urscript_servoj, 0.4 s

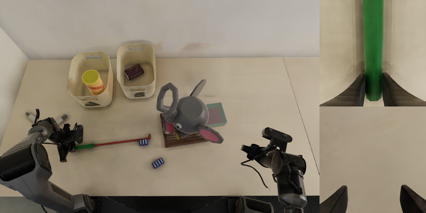R joints -12 53 -35 -2 56 10, 177 -343 161, 30 -14 -94, -40 -92 0, 57. L joints 23 106 -50 -1 44 108, 239 404 21, -9 -3 -100, -99 -14 9, 18. Camera 21 8 915, 42 1 -91, 0 -100 -1
servoj([-0.2095, 0.9223, -0.6099, -0.0354, 0.9809, 0.1826]) # right
rq_move(102) # right
servoj([0.4020, 1.8482, -0.8720, -0.0133, 0.7635, 1.8902]) # left
rq_move(208) # left

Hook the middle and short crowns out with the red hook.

rq_move(104) # right
servoj([0.4163, 1.8078, -0.8098, 0.0016, 0.7387, 1.9023]) # left
rq_move(247) # left
